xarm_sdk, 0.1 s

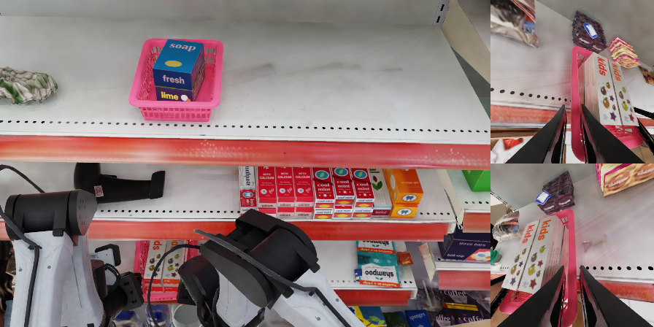R 415 95 49, 76 30 -58, 6 -92 -39, 23. L 403 229 50, 79 -19 -58, 7 -91 41, 22. Camera -125 8 956, 69 -2 -72, -1 -100 2
right.set_servo_cartesian([415.2, 94.8, 49.1, -145.8, -45.7, -22.2])
right.set_gripper_position(196)
left.set_servo_cartesian([402.8, 228.9, 49.5, 144.8, -45.1, 31.1])
left.set_gripper_position(192)

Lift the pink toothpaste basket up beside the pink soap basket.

right.set_servo_cartesian([415.0, 100.2, 49.1, -145.0, -45.8, -22.7])
right.set_gripper_position(0)
left.set_servo_cartesian([403.2, 219.6, 48.4, 144.7, -45.0, 30.8])
left.set_gripper_position(0)
